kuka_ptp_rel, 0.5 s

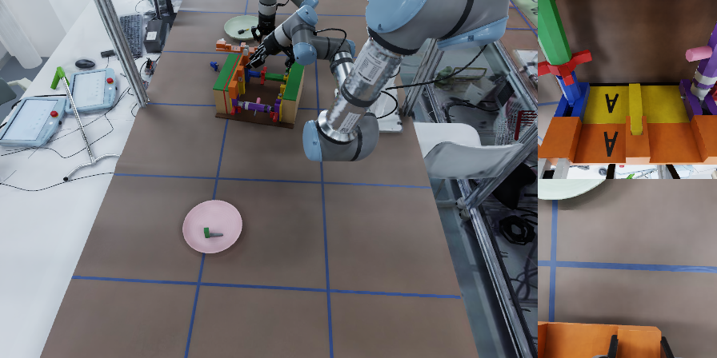R joints 41 -75 109 -88 112 -212, 456 -325 100, 7 -5 -100, -100 1 -7, 41. L joints -19 -140 -94 -99 -62 116, 501 -54 199, 69 -13 -71, 18 98 -1, 50. Camera 377 1112 1026, 3 -58 -82, -100 -4 0

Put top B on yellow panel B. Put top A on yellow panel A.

R: PTP_REL {A1 1.04, A2 -6.19, A3 1.79, A4 17.14, A5 0.82, A6 -2.21}
R: GRIP(0.2)
L: PTP_REL {A1 0.03, A2 -0.02, A3 -0.11, A4 0.13, A5 0.03, A6 -0.01}
L: GRIP(50.3)
